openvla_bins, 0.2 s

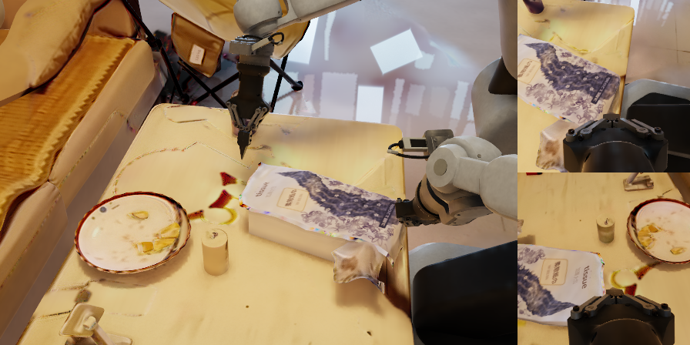R -34 -35 1171, -13 97 20, -96 -17 24, 0. L 271 94 1017, 0 32 95, 100 -4 2, 0. Camera 851, 0 -77 -64

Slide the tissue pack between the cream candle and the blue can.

127 140 135 128 128 128 0 133 138 138 128 129 128 0
